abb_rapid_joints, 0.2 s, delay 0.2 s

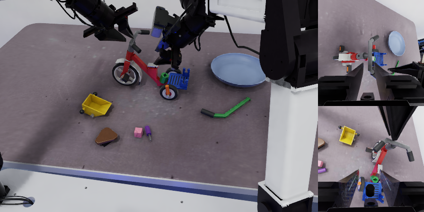R joints 28 108 93 -42 -26 -65, 385 -9 162, 20 62 -76, 95 7 32, 43. L joints -24 100 89 -39 12 -33, 420 85 194, 48 -44 -76, -3 -87 49, 24. Camera -250 -122 550, 74 13 -66, 17 -99 -1
T_ROB_R: MoveAbsJ [28.1,108.0,93.4,-42.4,-25.7,-65.0], vmax, fine, tool0;
T_ROB_R: g_MoveTo 43.2;
T_ROB_L: MoveAbsJ [-23.5,99.8,89.0,-39.0,11.6,-32.9], vmax, fine, tool0;
T_ROB_L: g_MoveTo 23.7;

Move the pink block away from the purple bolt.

T_ROB_R: MoveAbsJ [33.9,104.9,84.8,-42.8,-19.7,-58.3], vmax, fine, tool0;
T_ROB_R: g_MoveTo 43.7;
T_ROB_L: MoveAbsJ [-23.0,97.5,89.0,-41.6,11.9,-32.2], vmax, fine, tool0;
T_ROB_L: g_MoveTo 24.0;
